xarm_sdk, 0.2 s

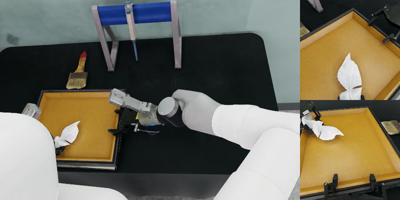R 399 65 61, 12 85 -52, 99 -14 0, 69. L 301 258 66, 46 -34 -82, -59 -80 0, 40. Camera 11 -208 875, 50 17 -85, 9 -99 -14
right.set_servo_cartesian([398.5, 65.1, 61.1, -179.9, -58.9, 81.7])
right.set_gripper_position(841)
left.set_servo_cartesian([301.0, 258.0, 65.5, -179.9, -34.8, -36.6])
left.set_gripper_position(492)

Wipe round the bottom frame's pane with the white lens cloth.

right.set_servo_cartesian([396.3, 63.4, 57.2, -179.2, -58.4, 81.0])
right.set_gripper_position(845)
left.set_servo_cartesian([303.1, 222.1, 66.7, -180.2, -35.1, -36.4])
left.set_gripper_position(408)
